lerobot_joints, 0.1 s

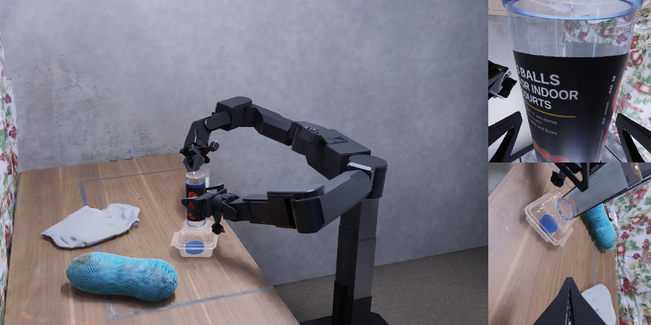R joints -104 63 100 -100 -28 41 -12, 568 -200 192, 35 79 -50, 68 15 72, 0. L joints 95 -37 -111 109 -86 -16 -19, 607 -1 192, 57 -82 0, 82 57 -1, 99. Torso joints 100. Base. Camera 986 1550 888, -31 -89 -34, -94 33 0
{"right_j1.pos": -104.0, "right_j2.pos": 63.4, "right_j3.pos": 100.3, "right_j4.pos": -99.8, "right_j5.pos": -28.2, "right_j6.pos": 40.7, "right_j7.pos": -12.4, "right_grip.pos": 0, "left_j1.pos": 95.5, "left_j2.pos": -36.9, "left_j3.pos": -111.2, "left_j4.pos": 109.1, "left_j5.pos": -85.8, "left_j6.pos": -15.7, "left_j7.pos": -19.0, "left_grip.pos": 99, "t1.pos": 100.0, "forward.pos": 0.0, "left.pos": 0.0, "turn_left.pos": 0.0}

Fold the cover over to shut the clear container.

{"right_j1.pos": -104.0, "right_j2.pos": 63.4, "right_j3.pos": 100.3, "right_j4.pos": -99.8, "right_j5.pos": -28.2, "right_j6.pos": 40.7, "right_j7.pos": -12.4, "right_grip.pos": 1, "left_j1.pos": 96.3, "left_j2.pos": -40.4, "left_j3.pos": -111.9, "left_j4.pos": 111.7, "left_j5.pos": -86.6, "left_j6.pos": -15.2, "left_j7.pos": -19.0, "left_grip.pos": 100, "t1.pos": 100.0, "forward.pos": 0.0, "left.pos": 0.0, "turn_left.pos": 0.1}
